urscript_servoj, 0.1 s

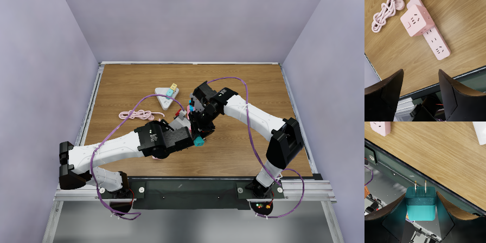R joints 41 97 84 -62 -23 27, 197 -24 147, -12 44 -89, 28 -85 -45, 40. L joints -74 76 76 -77 -40 -26, 158 125 213, 65 1 -76, -51 -74 -44, 52. Camera -155 34 940, 48 0 -88, 0 -100 0
servoj([0.7218, 1.6947, 1.4740, -1.0870, -0.4023, 0.4644]) # right
rq_move(132) # right
servoj([-1.2964, 1.3187, 1.3279, -1.3425, -0.6926, -0.4611]) # left
rq_move(92) # left

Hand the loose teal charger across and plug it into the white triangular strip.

servoj([0.7206, 1.7138, 1.5465, -1.1570, -0.4999, 0.5157]) # right
rq_move(255) # right
servoj([-1.4066, 1.4133, 1.3625, -1.4290, -0.7889, -0.3790]) # left
rq_move(95) # left
